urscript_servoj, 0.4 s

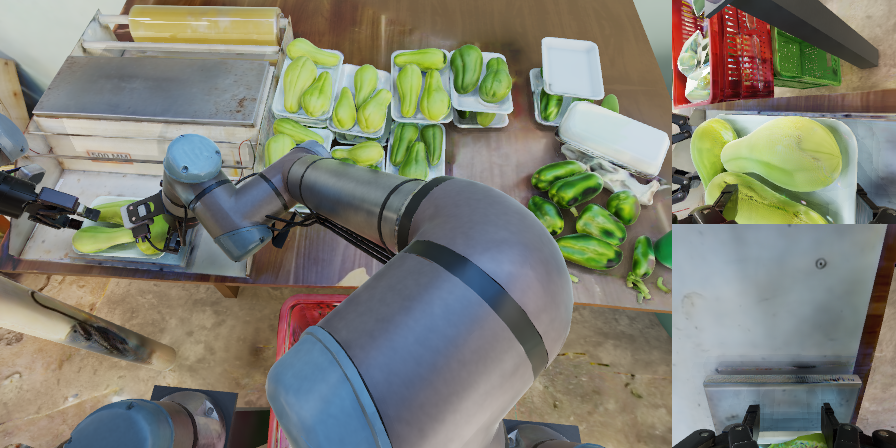R joints 136 -51 88 -147 -70 -39, 372 397 56, -1 48 -88, -100 1 2, 53. L joints 127 -66 103 -96 -123 47, 376 572 76, 0 -69 -72, 0 72 -69, 88. Camera 74 2 752, 44 8 -89, 9 -100 -5
servoj([2.3664, -0.8909, 1.5361, -2.5718, -1.2282, -0.6807]) # right
rq_move(101) # right
servoj([2.2178, -1.1544, 1.7936, -1.6808, -2.1469, 0.8236]) # left
rq_move(0) # left

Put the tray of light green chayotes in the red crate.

servoj([2.3013, -0.9523, 1.7356, -2.8709, -1.0608, -0.6722]) # right
rq_move(102) # right
servoj([2.1742, -1.2565, 1.8820, -1.7368, -2.1263, 0.7524]) # left
rq_move(1) # left
